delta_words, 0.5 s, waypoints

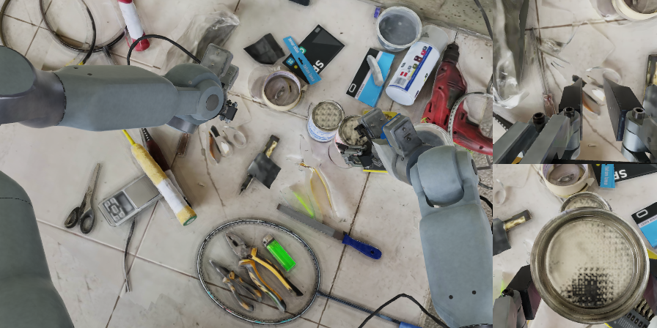R 207 1327 399, -36 81 47, 80 0 60, 68. L -49 1317 449, 12 96 25, 90 0 -43, 19. Camera 1452, 0 97 25, 100 0 0

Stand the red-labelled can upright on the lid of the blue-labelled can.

R left 29 down 1 away 41 tipaway 0 close 41 L right 0 open 1
